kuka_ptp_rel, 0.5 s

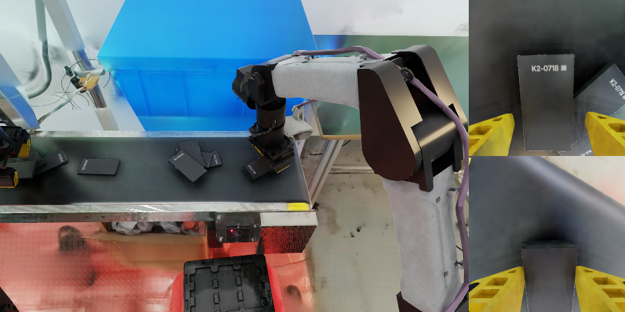R joints 30 128 98 -62 8 90, 372 -122 31, 3 -13 -99, -87 -49 4, 43. L joints 22 114 76 -44 -2 -70, 359 460 30, 11 9 -99, 99 2 12, 63. Camera -53 -5 577, 62 -4 -78, -4 -100 3

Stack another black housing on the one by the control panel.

R: PTP_REL {A1 -0.04, A2 0.07, A3 0.03, A4 0.05, A5 0.00, A6 -0.04}
R: GRIP(32.1)
L: PTP_REL {A1 0.02, A2 -0.07, A3 -0.19, A4 0.09, A5 -0.01, A6 0.01}
L: GRIP(64.0)
